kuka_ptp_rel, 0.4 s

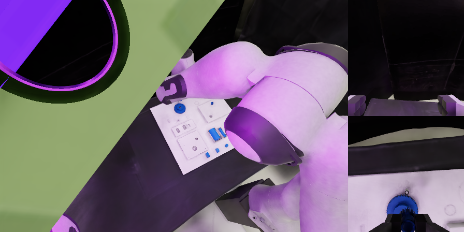R joints 31 34 -28 -118 26 146 41, 587 -224 91, 1 0 -100, -18 -98 0, 14. L joints 1 -39 0 -158 2 177 45, 463 259 495, 85 2 -53, 1 -100 -2, 78. Camera 197 71 813, 39 -26 -89, -55 -83 0

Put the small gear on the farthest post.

R: PTP_REL {A1 -1.46, A2 0.56, A3 1.47, A4 0.55, A5 -0.74, A6 0.51, A7 0.46}
R: GRIP(0.0)
